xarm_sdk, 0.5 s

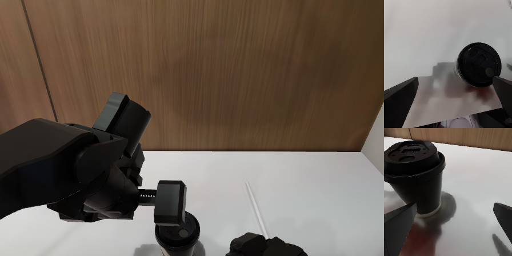R 331 -51 69, 81 44 -38, 46 -89 -4, 86. L 343 100 172, 45 -17 -88, -14 -98 12, 85. Camera 35 30 541, 84 -5 -53, -3 -100 4
right.set_servo_cartesian([331.3, -50.8, 68.8, -173.2, -67.7, 21.2])
right.set_gripper_position(848)
left.set_servo_cartesian([342.9, 100.4, 171.7, 172.1, -27.9, -4.7])
left.set_gripper_position(844)

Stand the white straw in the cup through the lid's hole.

right.set_servo_cartesian([346.1, -75.2, 69.4, -173.5, -62.9, 16.4])
right.set_gripper_position(263)
left.set_servo_cartesian([336.1, 114.2, 173.6, 172.6, -33.2, -9.9])
left.set_gripper_position(849)
